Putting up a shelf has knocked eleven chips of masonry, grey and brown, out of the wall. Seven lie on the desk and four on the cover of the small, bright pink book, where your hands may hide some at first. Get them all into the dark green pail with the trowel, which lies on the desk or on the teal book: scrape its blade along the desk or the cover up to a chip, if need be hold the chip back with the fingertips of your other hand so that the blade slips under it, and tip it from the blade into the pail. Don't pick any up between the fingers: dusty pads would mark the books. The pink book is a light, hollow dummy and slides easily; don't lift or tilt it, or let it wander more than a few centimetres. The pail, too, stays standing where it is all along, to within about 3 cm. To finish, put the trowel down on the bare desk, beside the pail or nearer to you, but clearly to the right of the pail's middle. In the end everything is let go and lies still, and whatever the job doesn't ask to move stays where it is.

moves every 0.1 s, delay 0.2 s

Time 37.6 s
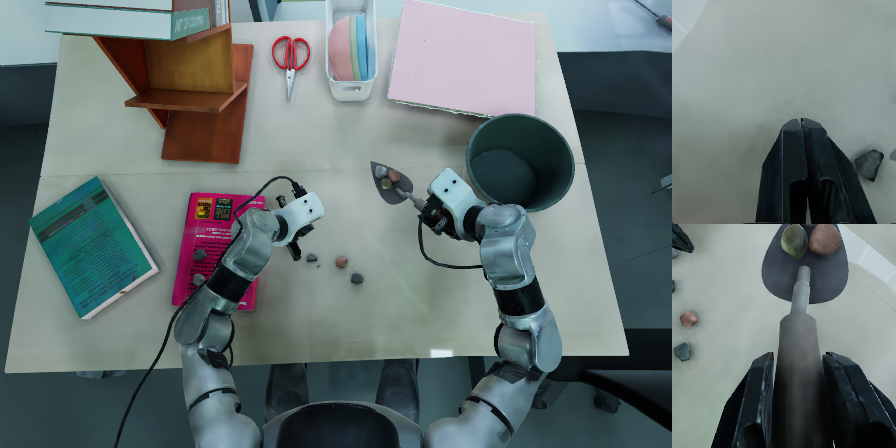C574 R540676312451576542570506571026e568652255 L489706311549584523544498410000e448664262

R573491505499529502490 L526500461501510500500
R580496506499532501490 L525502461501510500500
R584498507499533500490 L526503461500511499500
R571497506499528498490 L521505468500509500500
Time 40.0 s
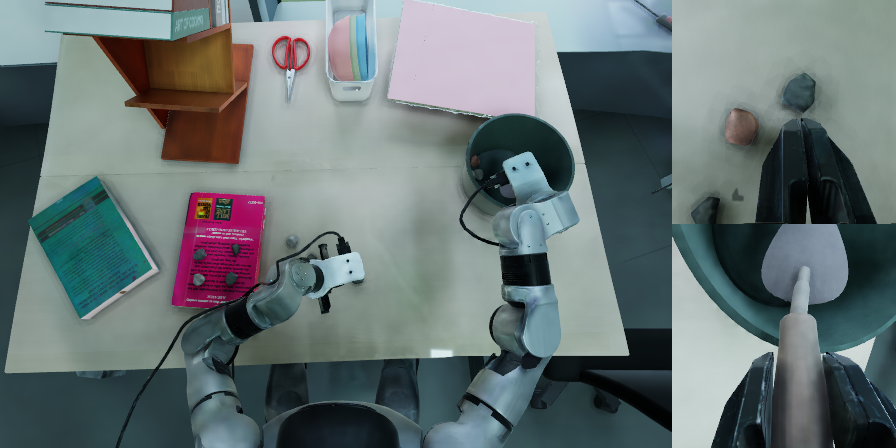C574 R584679314524591535589465529026e563643260 L505707287553584512523499403000e448672257

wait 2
R502493499503503507490
R503486498505505513490
R505475497510508524490
R503470496512509533490
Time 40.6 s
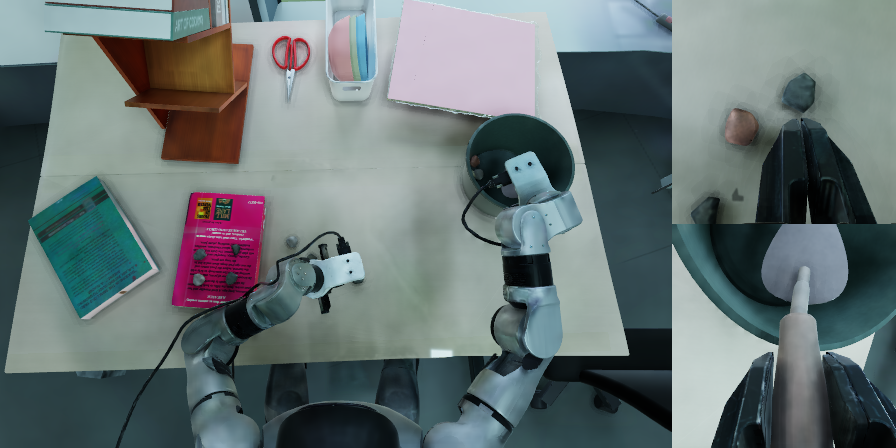C574 R585677314523591536591467527026e563642260 L505707287553584512523499403000e448672257

R503473494514507534490
R500479492513504532490
R479492478512494522490
R454500469513484515490
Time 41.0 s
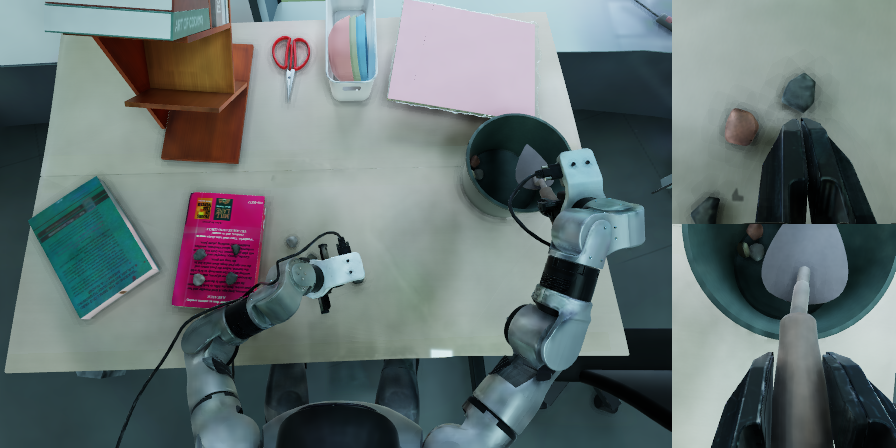C574 R588667312498588548599495513026e566637256 L505707287553584512523499403000e448672257

R424501456514473506490
R399491456518466506490
R413497453516470499490
R424509452512472496490
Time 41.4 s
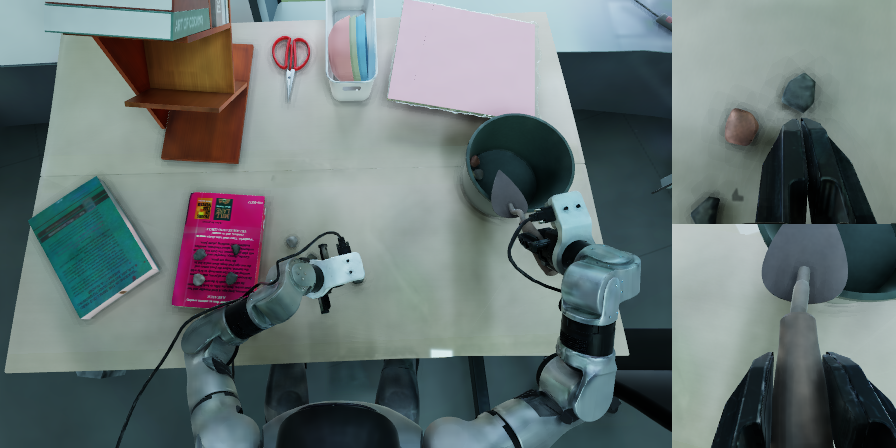C574 R580673301481584551597508523026e578646242 L505707287553584512523499403000e448672257

R436528454507476492490
R441542456505478491490
R451545463503483491490
R459543470501488493490
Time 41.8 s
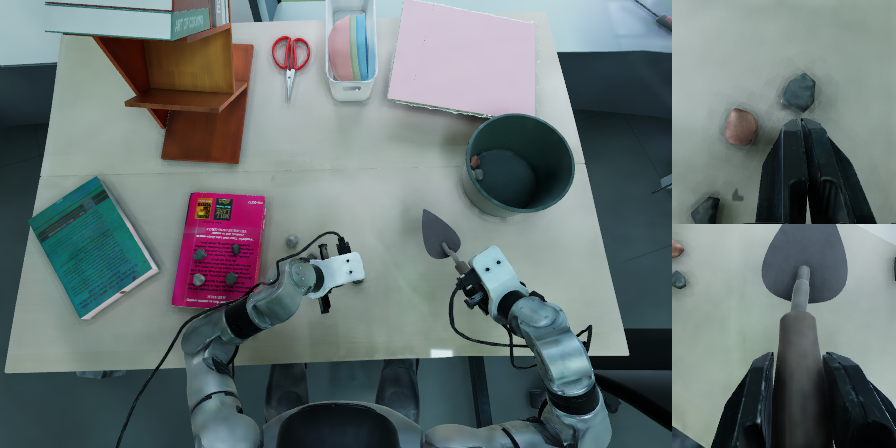C574 R551681282468579552583496556027e580657229 L505707287553584512523499403000e448672257

R467537478499493499490e495515488
R471532483496496505490e497509485
R478522491497499509490
R482514497498500510490
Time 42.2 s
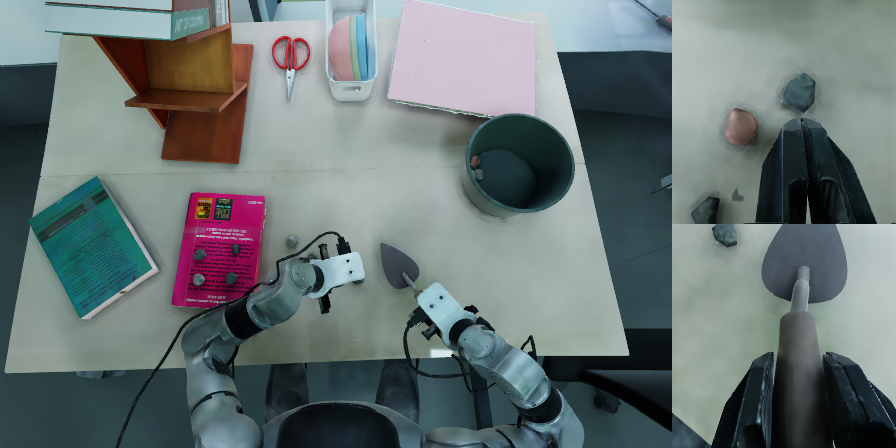C574 R538695273467581549574490566027e577667225 L505707287553584512523499403000e448672257

R489509496498500507490
R494504497499500504490e502497494
R497502497499501503490e503495495
R498502497498501503490
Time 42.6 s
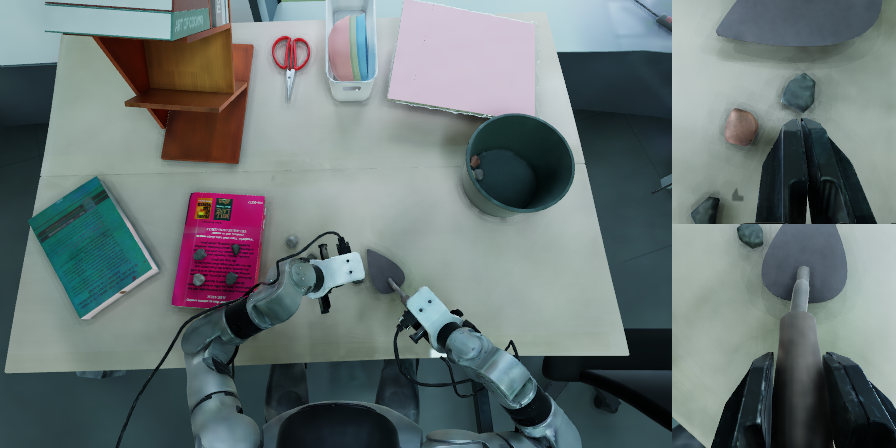C574 R533700272461579548574495567027e577668222 L505707287553584512523499403000e448672257

R496502496498500503490
R497502495497500502490
R498501496
R498501497
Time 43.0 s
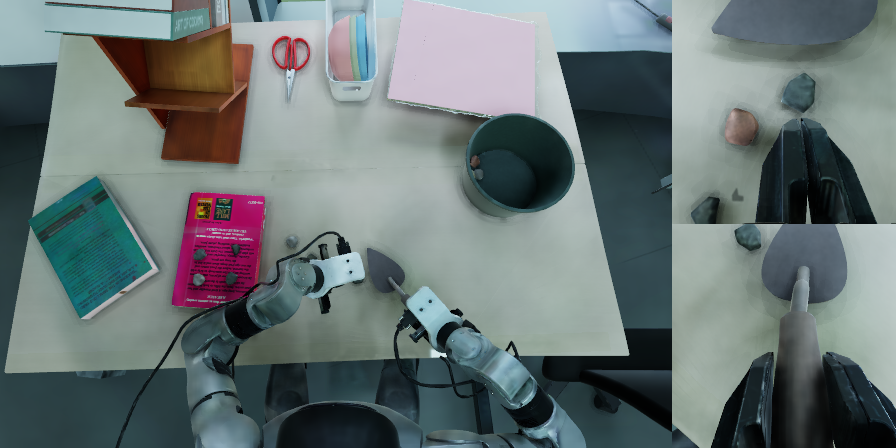C574 R533700273461578549575496567027e577667221 L505707287553584512523499403000e448672257

hold
hold
hold
hold
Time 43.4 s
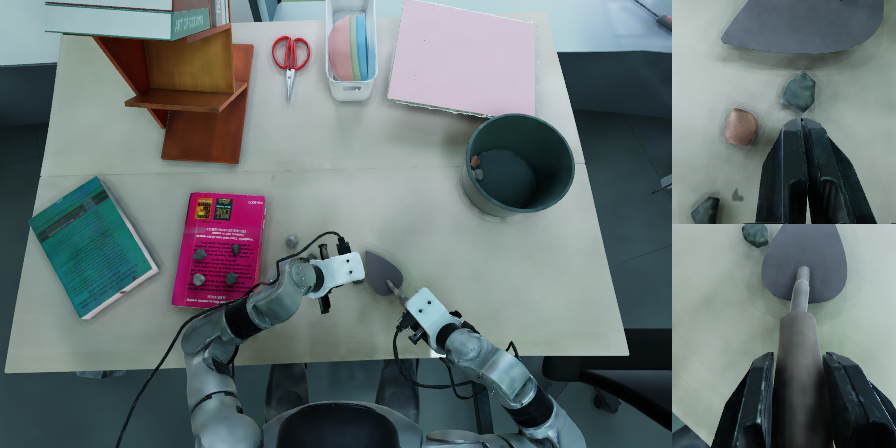C574 R533700272460579547574498567027e577667221 L505707287553584512523499403000e448672257

R499503500501500498490 L501505500
R497507499502500495490 L501511500
R494511497502500492490 L501516501
R492512496502500491490e498501511 L500517503
R489509493500499494490e500497512 L500511503
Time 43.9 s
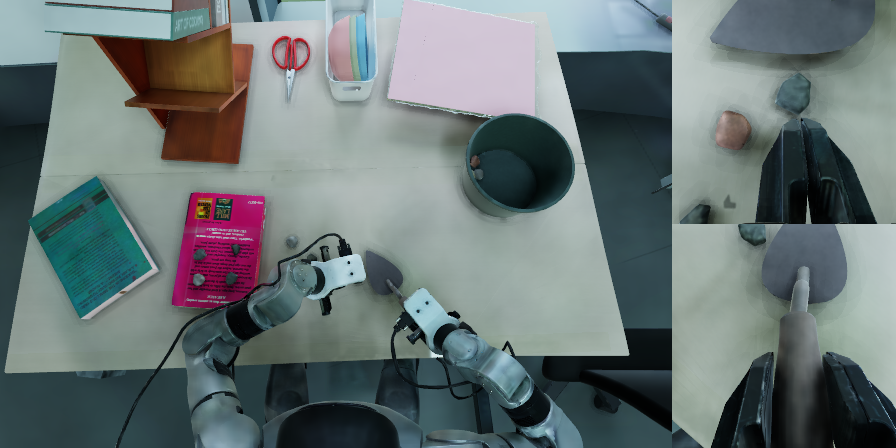C574 R532701272463579549575495566027e577668222 L505709286554584510522498403000e448673256

R487506492499499497490 L500505503
R483503494 L499501503
R483502494 L499501502
R487502494e498500511 L499500502
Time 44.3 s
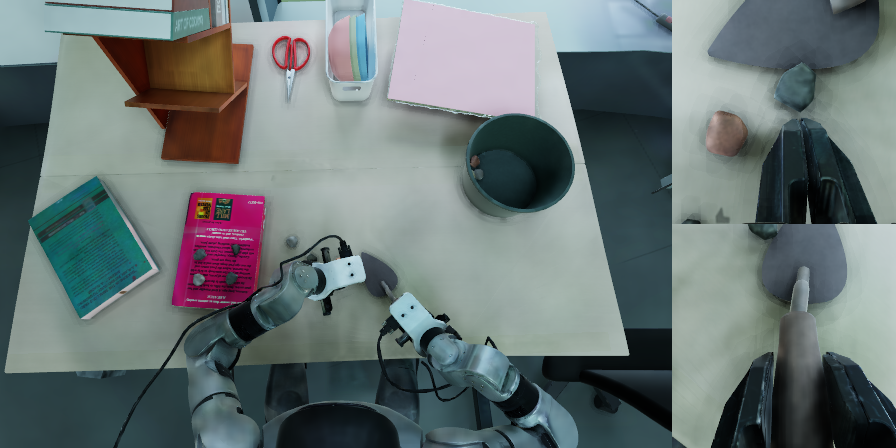C574 R529704271468580551575488565027e576669226 L506712286554584511522498403000e448674255

R490502494e500497509 L499500502
R493502495 L500498502
R496501497 L501496502
R498501498 L505496502
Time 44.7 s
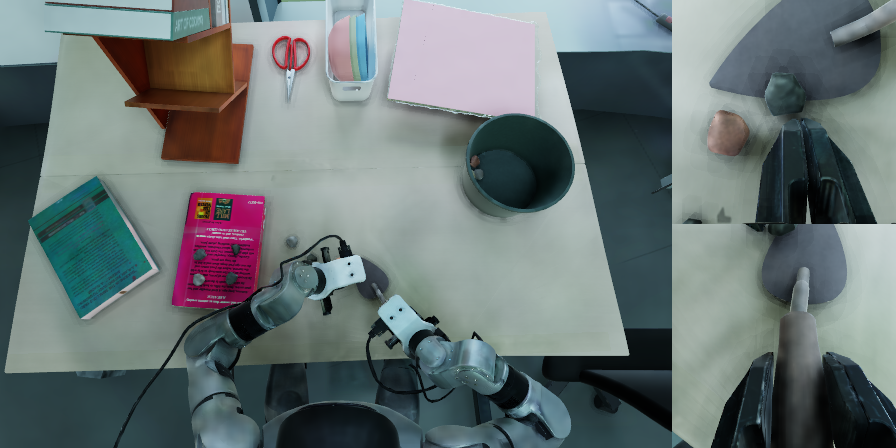C574 R525704270469580550575488565027e575670229 L506712286554584511522499403000e449674255

R499500498 L508496503
R499500498 L512497504
R499500498 L513498505
L512499504
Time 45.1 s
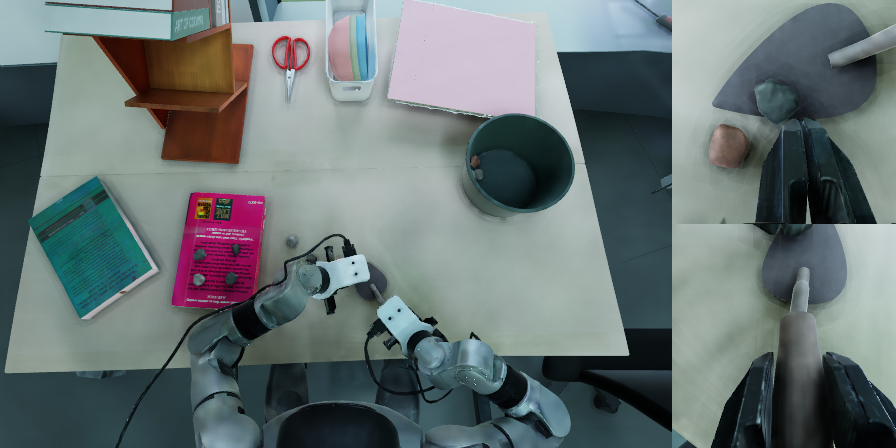C574 R524704270469580550575489565027e574670230 L508711286554583511522499402000e450674256

L509499504
L504500503
L501500502
L496494501
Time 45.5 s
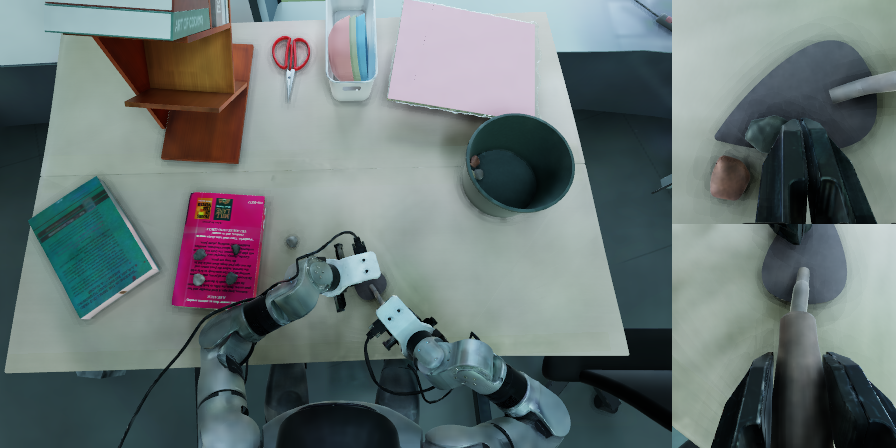C574 R524704270468580550575489565027e574670230 L512711287554583511522499402000e454674258

L493488500
L488486497
L485486495
R502497501500500502490 L482489494
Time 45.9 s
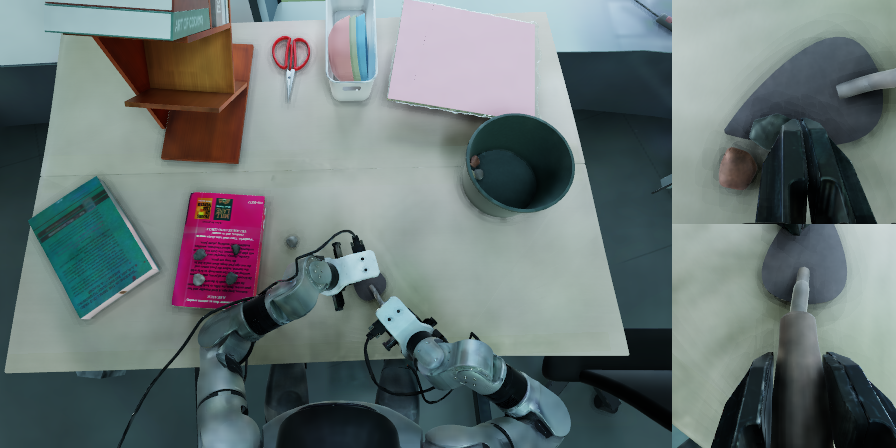C574 R524704270468581550574489566027e575670230 L510709288552584513523500403000e453673258

R503494501499500505490 L481492493
R507489504499501509490e511485486 L485495497
R509486507500501511490e512482483 L489496500499499498500
R510487519502495509490 L491498505499496498500
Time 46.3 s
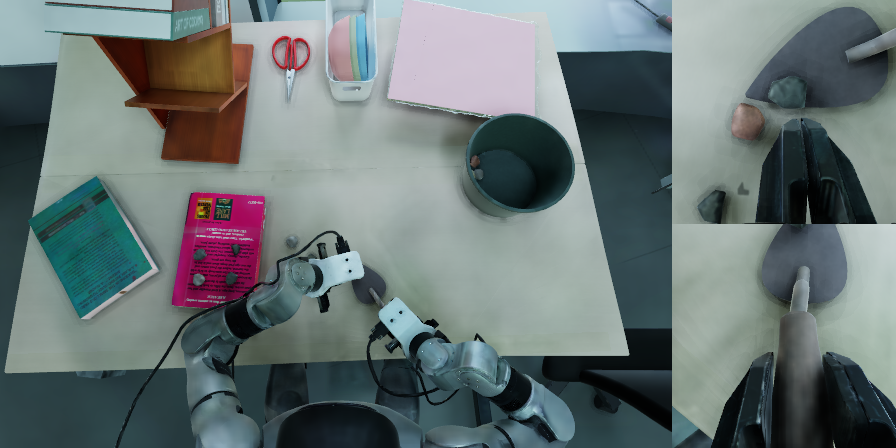C574 R524704268465581546574494567027e576668228 L503707287552585513524501403000e448672257

R508489527502488507490 L491499508499494498500
R514493542504480501490 L492499512500492499500
R516496547503474498490 L491501513500492499500
R516500541503476496490 L493501511500493499500
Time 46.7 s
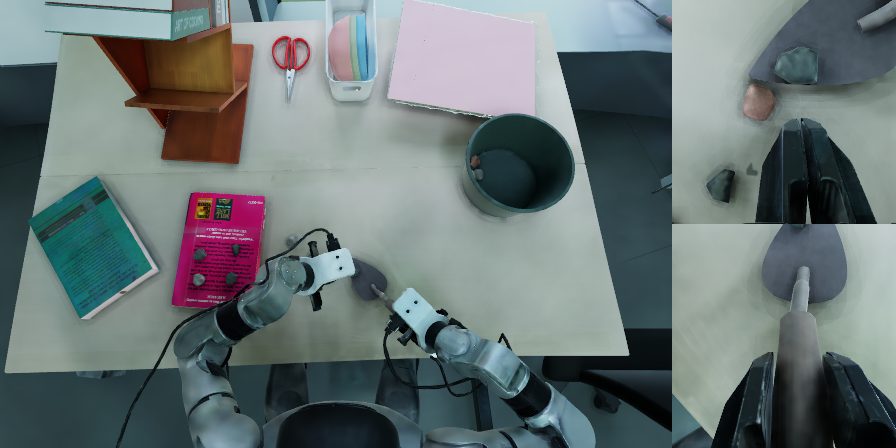C574 R527700272452578540566502575027e579662227 L500706289552584515528500404000e445672256

R514504531501480496490 L495500508499494499500
R510505516500489497490 L497499506500496500500
R506501511502496499490 L498499503e498496502
R502499504 L498499502e497495502
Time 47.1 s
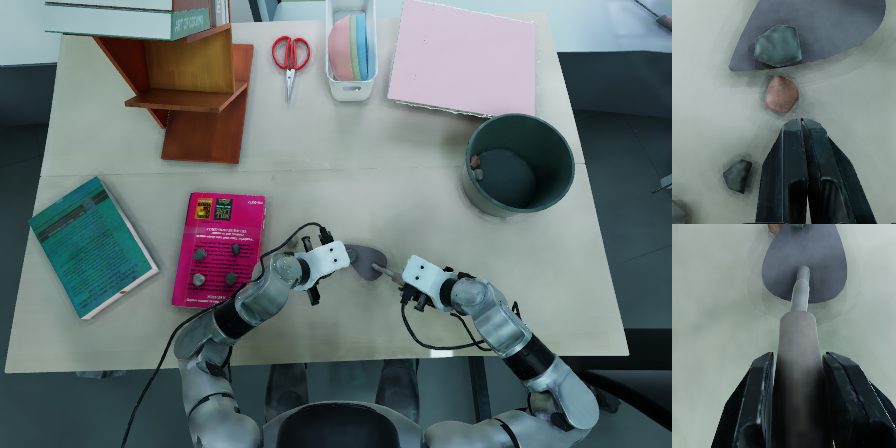C574 R531700285444578527544500590027e578657235 L498707292552584518534499406000e445672255

R501497506
R501496506 L501500498
R501496506
R500496505
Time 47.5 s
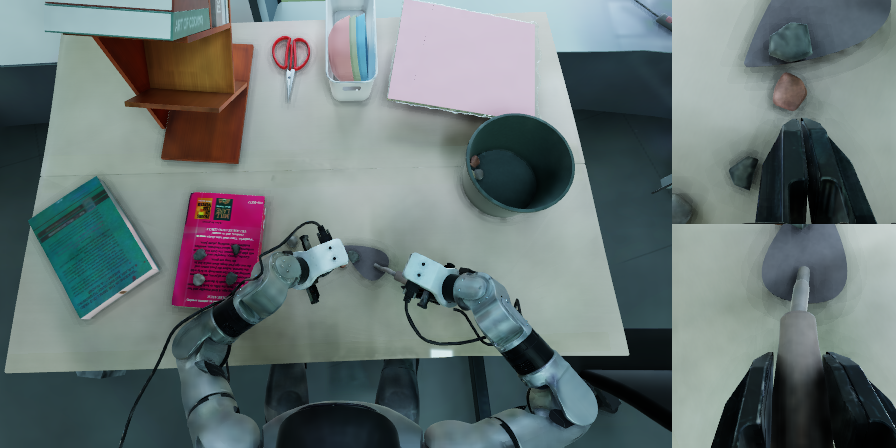C574 R531701285444579525541501591027e578657236 L498707293551584520536500407000e445671256

R500497504
R500498502
R501499502
hold
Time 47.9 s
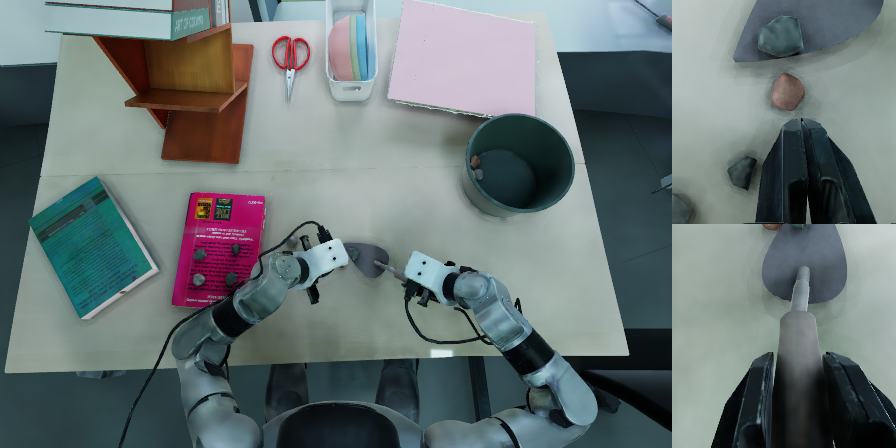C574 R531700286444578526542499591027e578657236 L498707292551584519536499407000e445671256

hold
hold
hold
R495504503502500498490 L501505501500497500500
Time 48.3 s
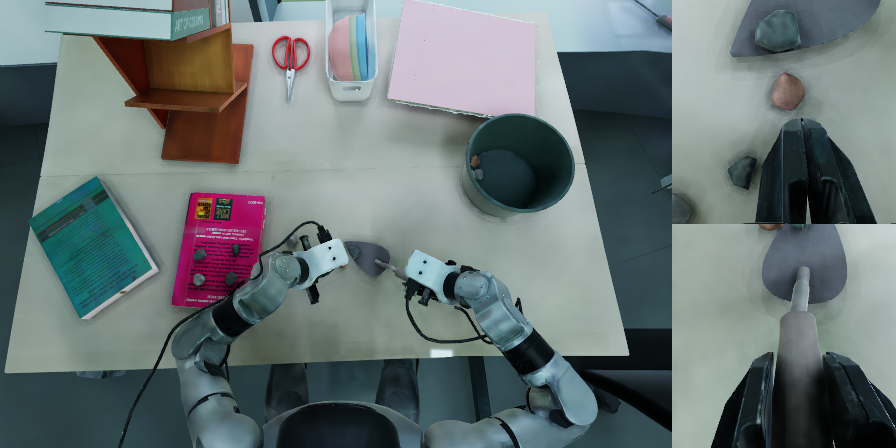C574 R532700286444578527542499591027e578658237 L498707292551584519536499407000e445671255

R491508507505500495490 L502511501500494500500
R486513508506501493490 L502516500499492500500
R484516506506501493490 L502516501500491500500
R486512501503501495490 L499510503501493500500
R488507496501500496490 L498504503501496500500
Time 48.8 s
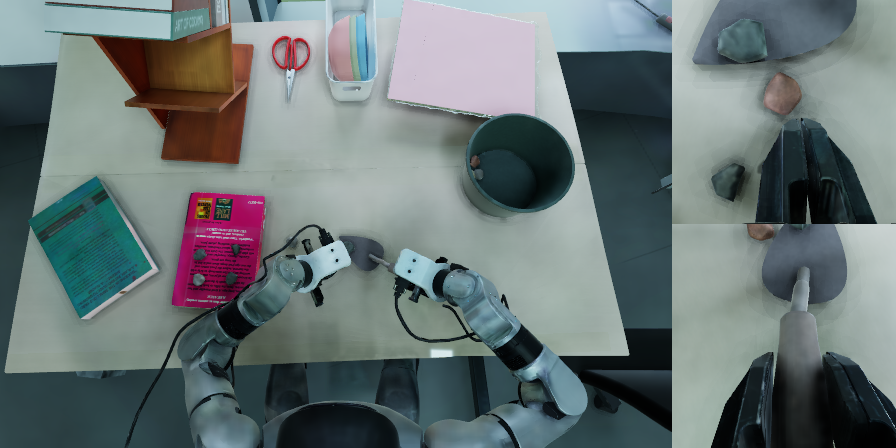C574 R528702289447579532542491590027e576660239 L499711292551584521541498409000e446674254

R489503491 L497501503
R487502487 L498501502
R489502487 L498501502
R491502488
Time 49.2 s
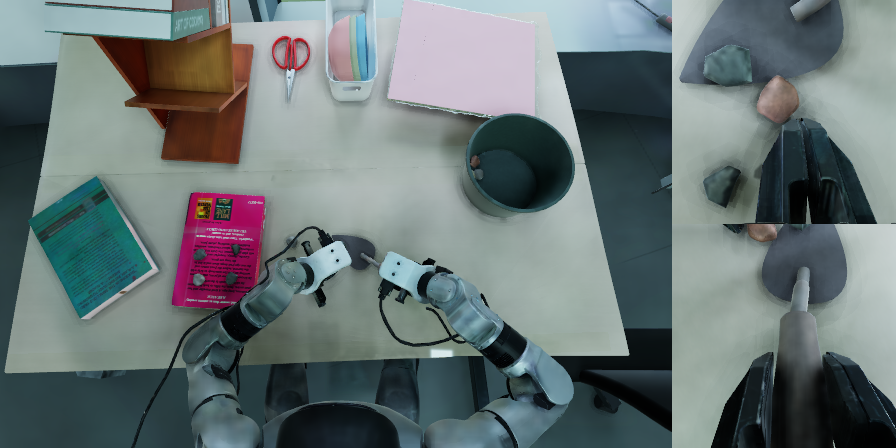C574 R524704290451580535543487589027e574663241 L499712292550583523544498410000e447676253

R495501493 L500499501
R496502494 L501497501
R498502496 L504496502
R498501496 L507496505
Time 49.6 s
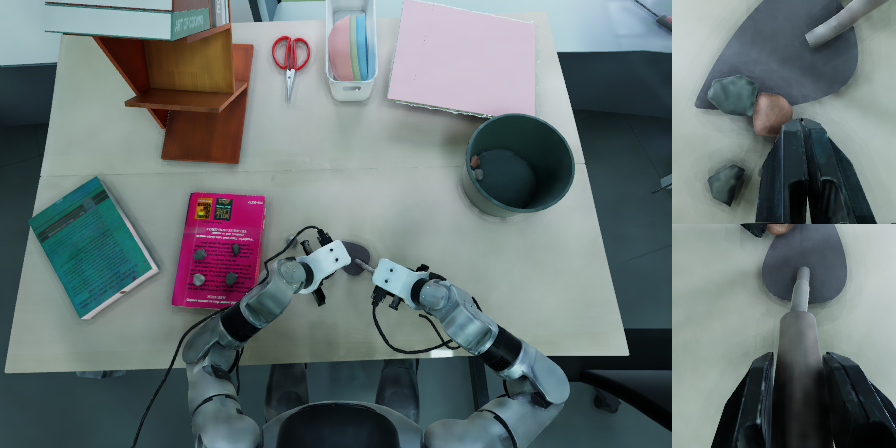C574 R521704287451580535543487589027e573664241 L499712293549584524545499411000e448676253

R499501496 L510497507
R499501496 L510499508
R499502497 L510500506e507493509
R499501498 L508501505e505493508
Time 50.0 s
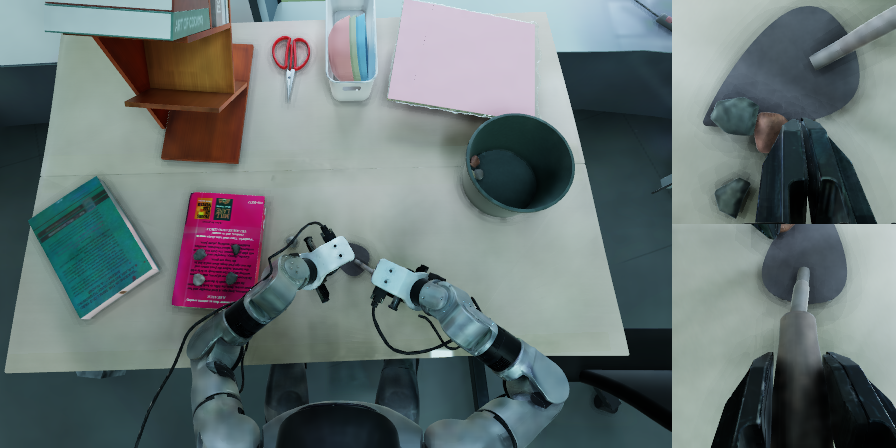C574 R521704286451580535543487590027e573664241 L501711295550583524546499411000e449675255

L507501499
L505501497
L502494495
L499489494
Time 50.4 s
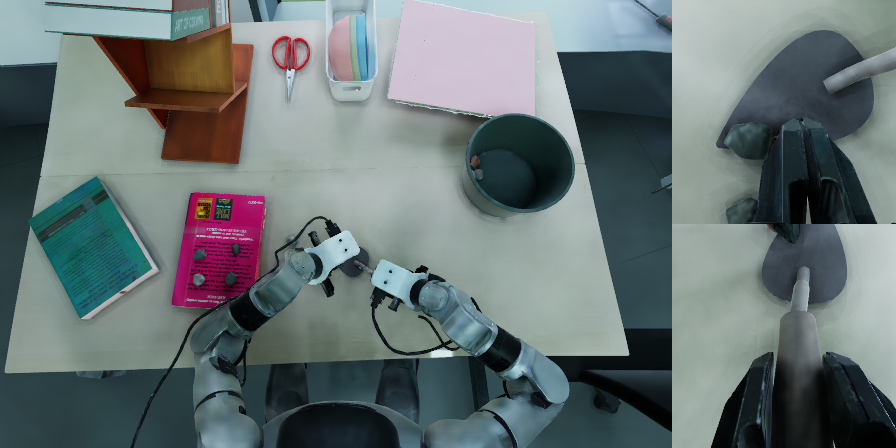C574 R521704286451580535542487590027e573664241 L503711297549584525546500411000e451674257

L495486490
L492486488
R502497500498500503490 L489489487
R504493501496500506490 L487493487
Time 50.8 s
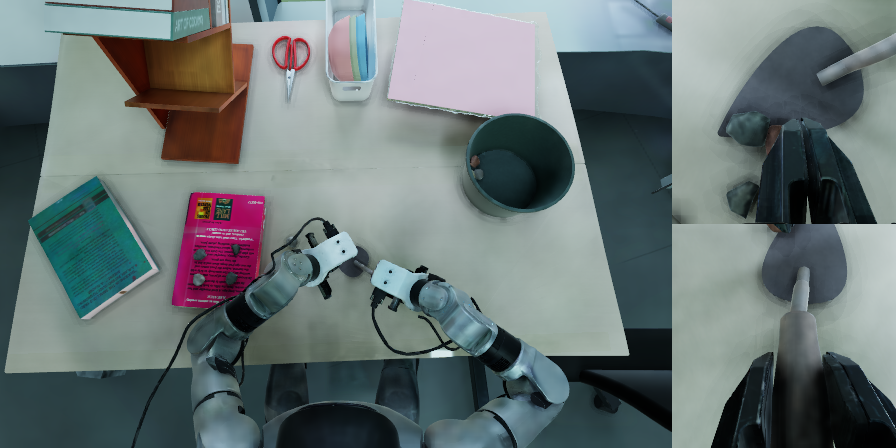C574 R521704286451580535542487590027e573664241 L501709296548584525546500411000e450673257

R506490504494500508490 L482496493499500499500
R508486511496501508490 L481497498499499499500
R498488517498501506490 L475498507500495499500
R489491522501500503490 L473499511500492498500
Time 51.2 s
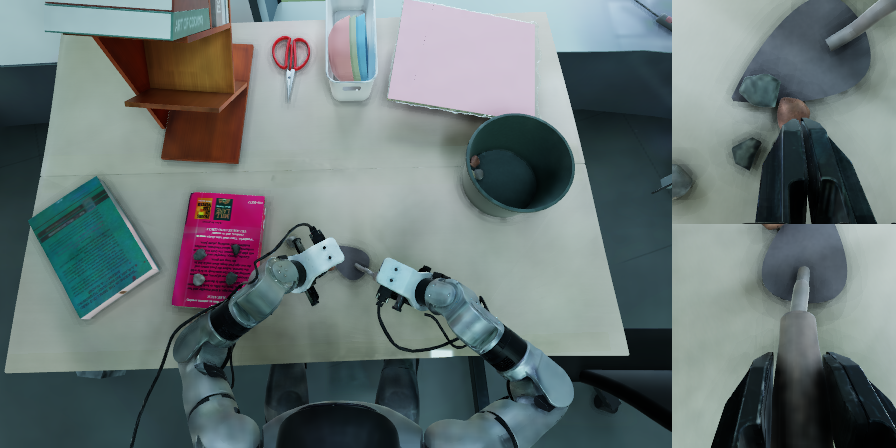C574 R522703285446579529542496591027e573663241 L494706293547584526548501412000e444672254

R475495530 L469500516499489498500e482489493
R469501533501499498490 L466500520499488498500e484488495
R465501537501499498490 L468500519499488498500
R466502538501499497490 L474501517500489498500
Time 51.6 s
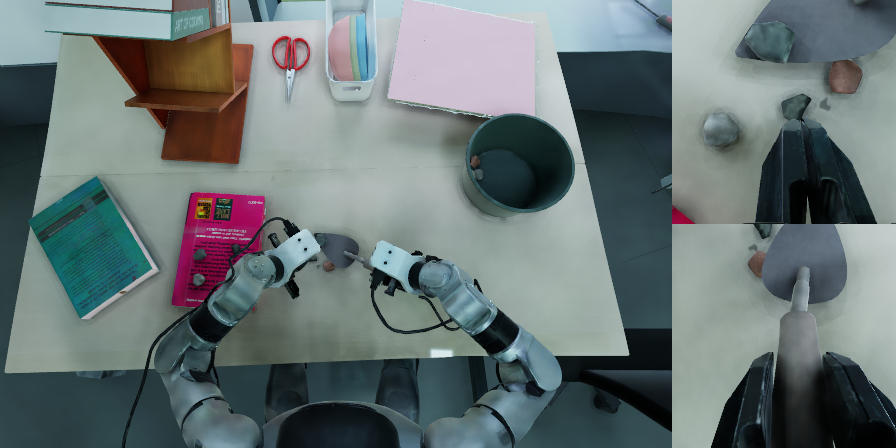C574 R515700292441576527540499592027e569663248 L483706298544584531557501418000e438670251

R475503530 L479500513500491499500
R483502525502501497490 L484500510499493499500
R494501516502501498490 L491499506499496499500
R497498510 L495499504
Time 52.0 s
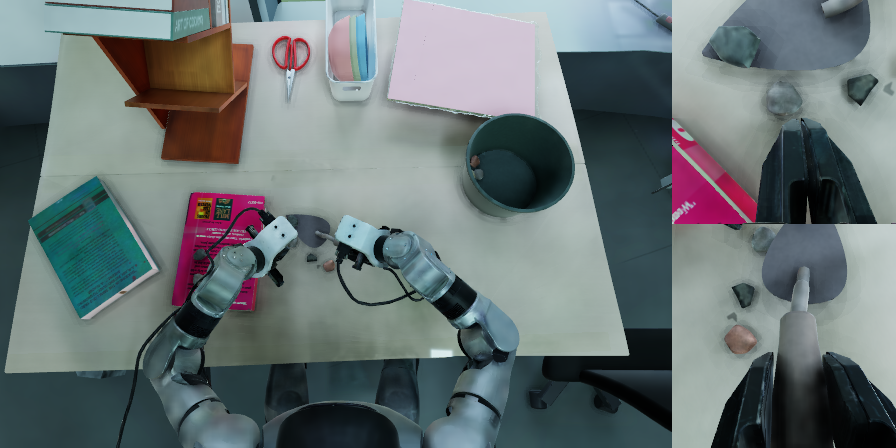C574 R503700302441577525538499593027e557663259 L475707303541584536566500425000e436668250

R501496507 L498497503
R499495505 L499497502
R499494506 L499497502
R499494506 L499497502
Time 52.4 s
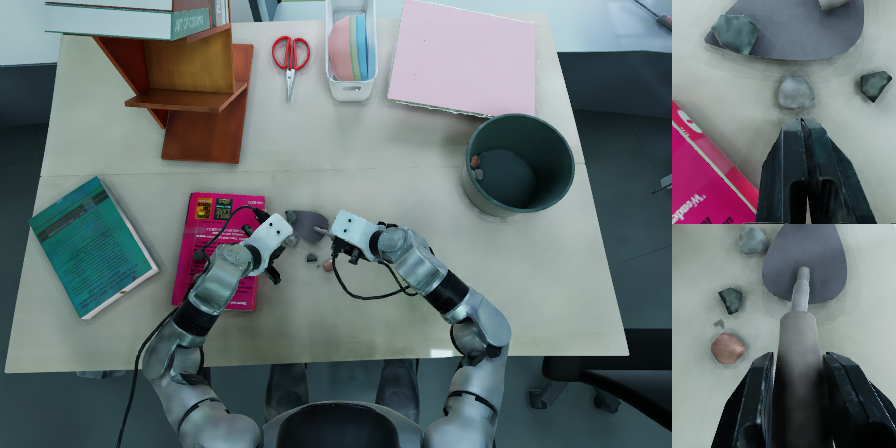C574 R501702305443578525539499592027e554663260 L473708304541584536568498427000e435668250

R500495504 L499498501
R500497502
R500498501
R500498501
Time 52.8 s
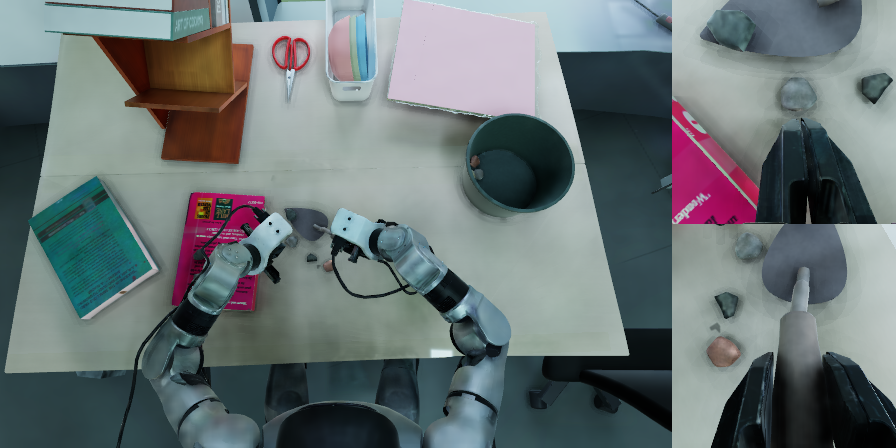C574 R501701306443578526538497592027e554663261 L473707304541584536568499427000e435667251

hold
R500501500502500499490 L500504500
R500504499503499498490 L501508500
R500508496504498496490 L501514501
R501512494504498494490 L502520500
R501512494504498494490 L501520499
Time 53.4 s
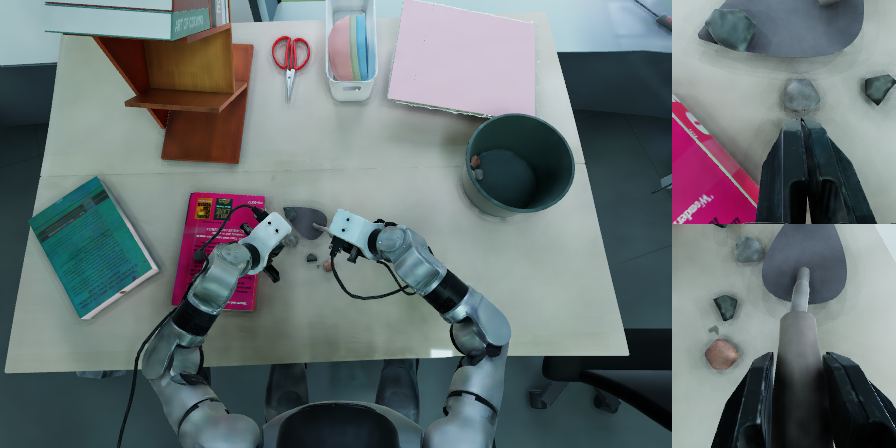C574 R501701306443577528538494592027e554663261 L473708305541583537568499427000e435668250

R501511495503498494490 L501517499
R501508496501499497490 L501510499
R501505497 L501506499
R500504497 L500506497
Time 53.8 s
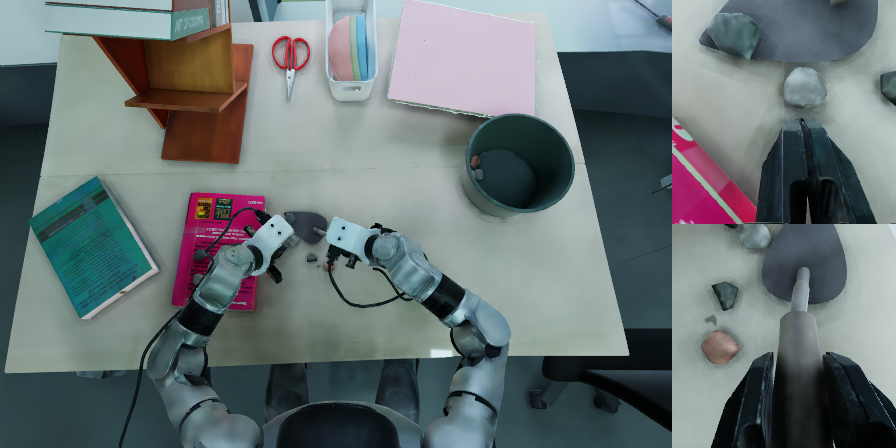C574 R501703304447579530535488593027e554664260 L473712305541583537568499427000e436670250

R500503498 L500506497
R501503498 L500506496
R500503498 L500506496
R500503498 L500506496
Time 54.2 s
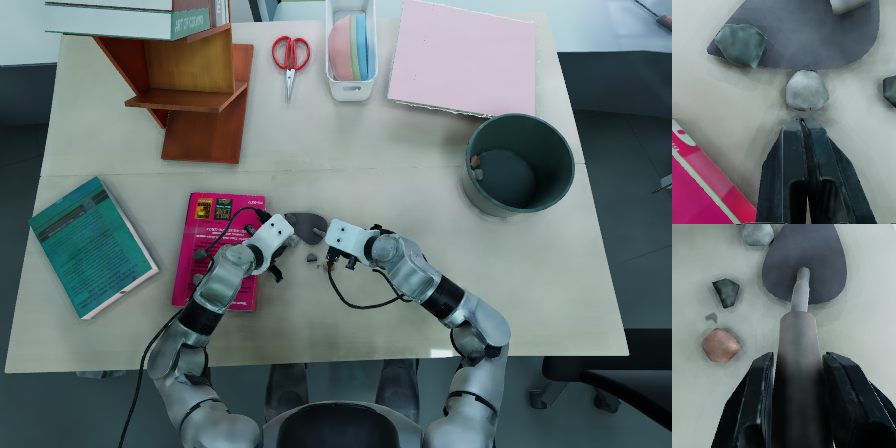C574 R501704304447579531534487593027e554664260 L473712306542583538568499427000e436670250

R500502499 L500506496
L500505496
L500505496
L500505496
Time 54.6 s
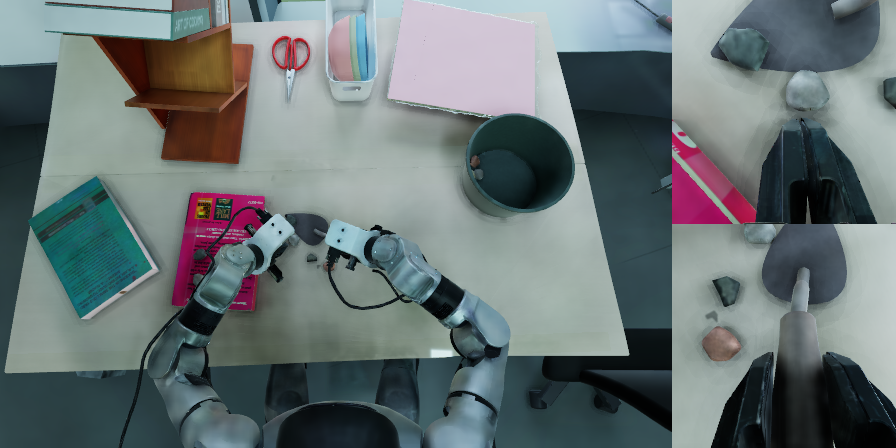C574 R501704304447579530535487593027e554664260 L473712306542583538568500427000e437670250

L500505496
L500505496
L501504497
R501501500 L502503498
L502502498
R501501500 L503501499
R499501498 L503501499
R497501496 L502502498
R493501492 L501502498
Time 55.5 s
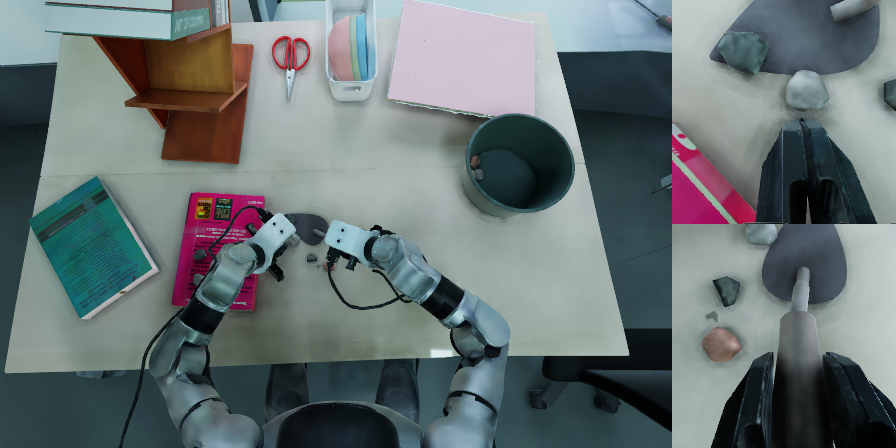C574 R501704304447579530534487593027e554664260 L474712306540583538568500427000e437670250

R489500489 L501501498
R488499489 L501501498
R490498492 L501501498
R492498494 L502500499
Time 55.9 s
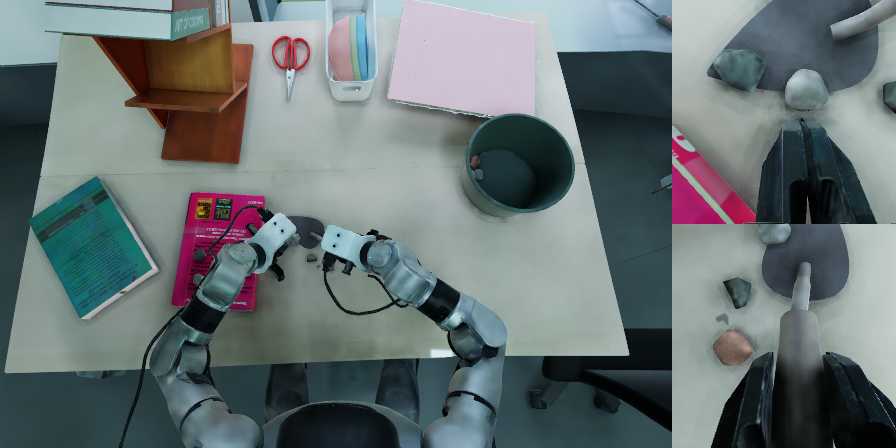C574 R499705302448580531535487593027e553665259 L474712306540583537568500427000e437670251

R494498495 L502498500
R495498496 L506497503
R495498496 L510496507
R495498496 L513496510
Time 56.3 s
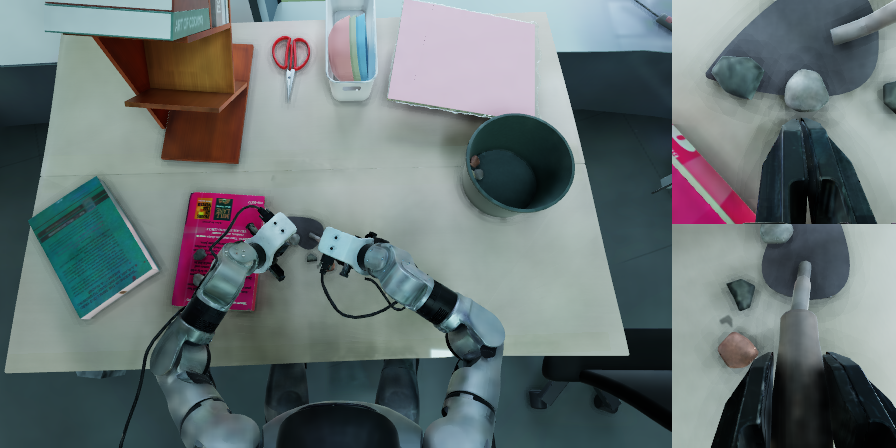C574 R499705301450580532536485592027e553666259 L474712306540584537569500427000e438670251

R495498497 L511496512
R496498498 L509497510
R496498498 L506497506
R500500500500500500490 L500500500500500500500
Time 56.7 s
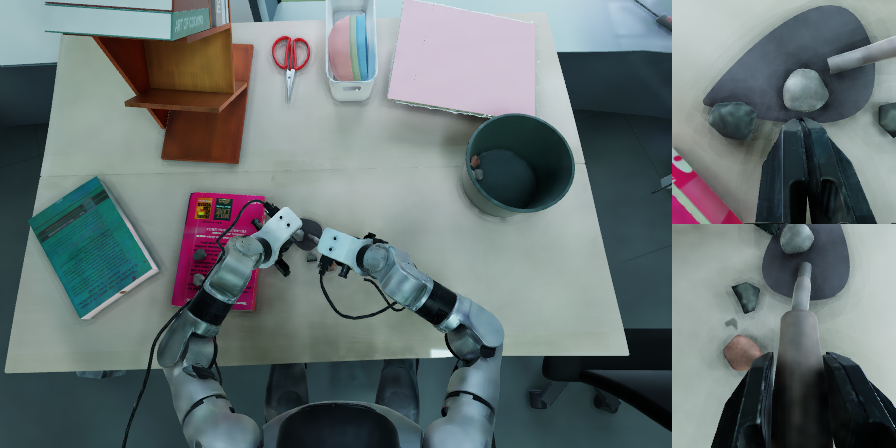C574 R498705301449580532536486592027e553666259 L477712308540585536569498427000e440669254

R500500500 L500500500
hold
hold
L499493499
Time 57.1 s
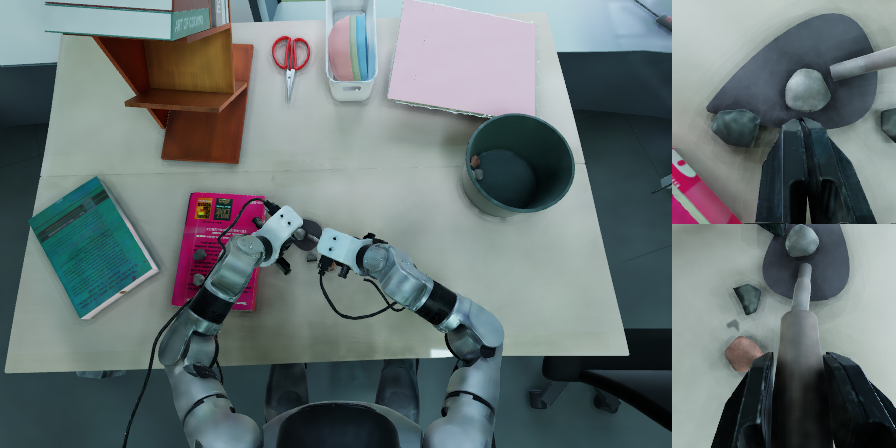C574 R498705301449580532536486592027e553666259 L477712309539585536569498428000e441669254

L497488497
R502500501 L497483496
R505500505 L499479499
R509499509 L501480502502500498500
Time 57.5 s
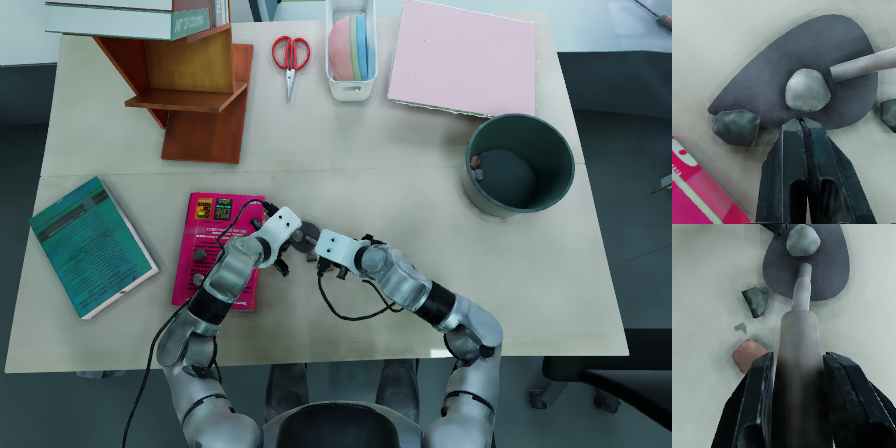C574 R497705300448580530535488593027e552666259 L475711307538586535569499428000e440668254

R511500511 L502481503503500498500
R513499513 L502485504503501498500
R513499514 L501488505503501499500
R512495515500501500490 L501490505503500499500
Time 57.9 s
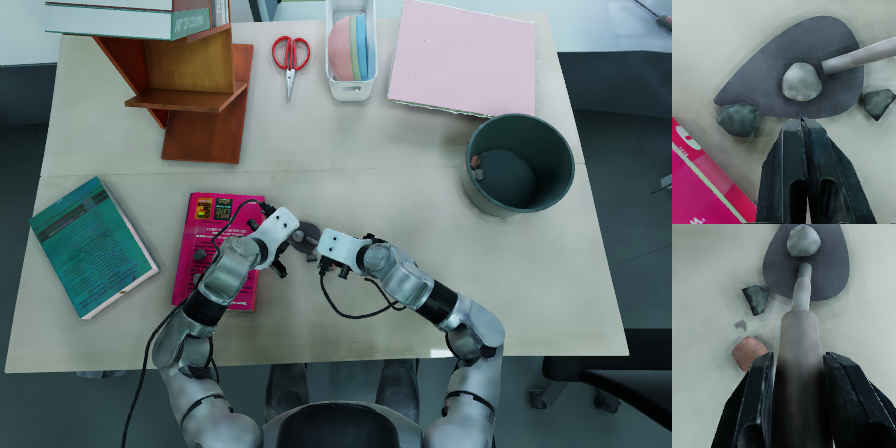C574 R497705300447580529534489593027e553666259 L475708306538586534569498428000e439667254

R511492515497500502490 L502492505
R511489513494501503490 L506493500503503499500
R512489511493502504490 L512493496503506498500
R519493498495508502490 L521495486503512498500
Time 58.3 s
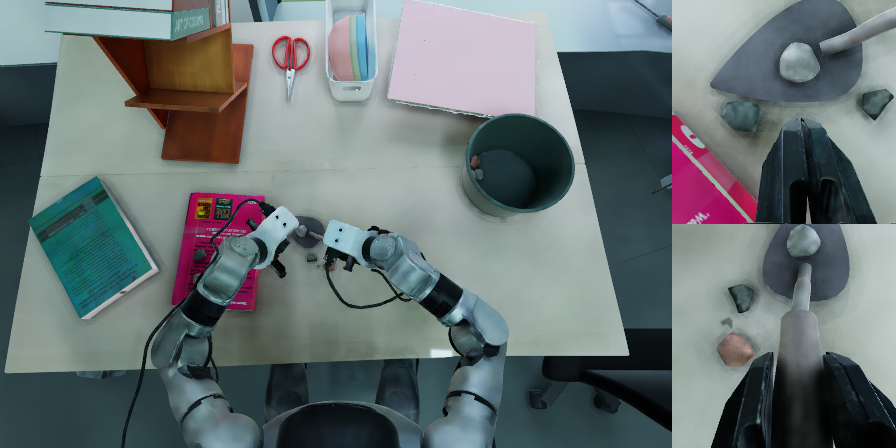C574 R499704303445579526533492594027e553664260 L475707306538586534569498428000e439667254

R526494487499515501490 L526498479502516498500
R536495469502523499490 L530500474502519499500
R540493457503527499490 L531500473502520499500
R536490461504524498490 L526500477502516499500
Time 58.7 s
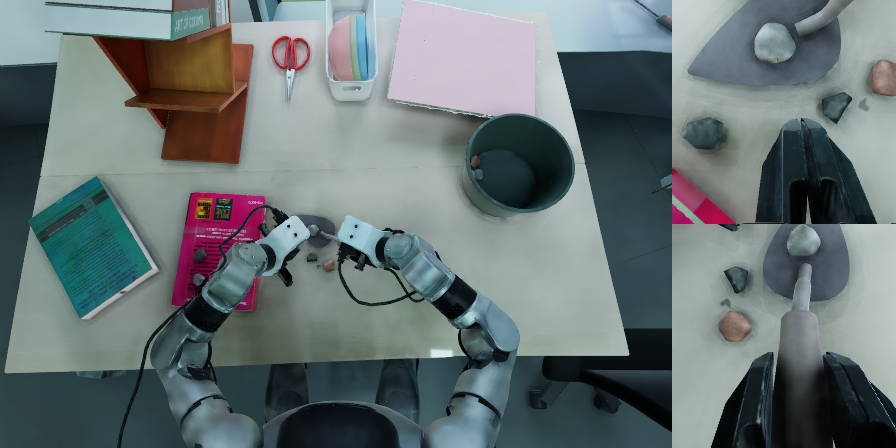C574 R506703300445580526543500590027e558665257 L482707301544585530559499419000e438668253

R531488471505520498490 L521499483502512499500
R519491487504511498490 L512498491502507499500
R512496495502505498490 L506498497501503499500
R505499501 L502497500
